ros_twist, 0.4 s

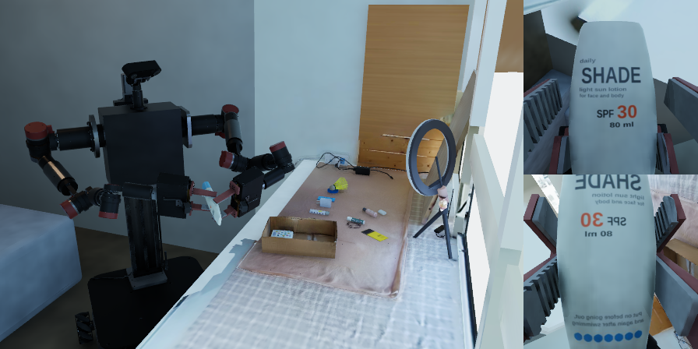R 675 77 300, 42 89 -15, -41 5 -91, 53. L 707 84 287, 29 -94 -19, 40 -6 91, 70. Base. Head 28 46. Camera 1875 -318 843, -85 40 -34, 42 91 0

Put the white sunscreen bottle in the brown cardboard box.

right_twist: {linear: {x: 0.000, y: 0.000, z: 0.000}, angular: {x: 0.00, y: 0.00, z: 0.00}}
right_gripper: {position: 0.012}
left_twist: {linear: {x: -0.011, y: 0.033, z: 0.011}, angular: {x: 0.00, y: -0.01, z: 0.00}}
left_gripper: {position: 0.070}
cmd_vel: {linear: {x: 0.000, y: 0.000}, angular: {z: 0.000}}
head: {pan: 0.00, tilt: 0.00}
